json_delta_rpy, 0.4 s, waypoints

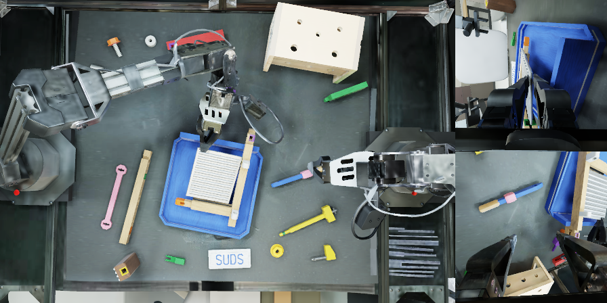R 3 -223 160, 1 39 -92, -8 92 39, 60. L 43 39 111, -83 17 -54, 55 2 -84, 4. Camera -4 -1 859, 5 -2 -100, 1 -100 2

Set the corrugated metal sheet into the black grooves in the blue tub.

{"right": {"position": {"x": 0.0, "y": -0.1, "z": 0.0}}, "left": {"position": {"x": -1.7, "y": -5.3, "z": 0.4}, "rotation": {"roll": -0.4, "pitch": -0.3, "yaw": -0.5}, "grip": 0.00}}
